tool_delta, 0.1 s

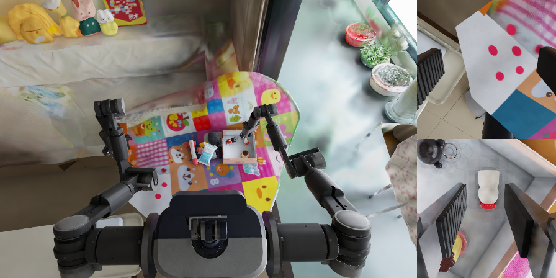R 195 1342 766, -4 99 16, 86 -5 51, 33. L -447 1105 549, -6 100 -6, 72 8 68, 74. Camera 1417, -2 87 49, 100 2 0

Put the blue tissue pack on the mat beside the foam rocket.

R500501491500500500525 L500500500500500500500
